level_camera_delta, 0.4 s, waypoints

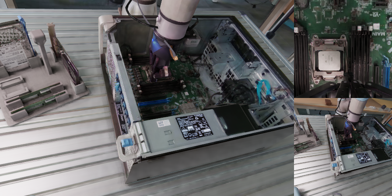R 105 447 409, 0 100 1, 27 0 -96, 1. Camera 497, 15 80 58, 98 -18 0

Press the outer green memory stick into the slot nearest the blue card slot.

R489361495500500500499
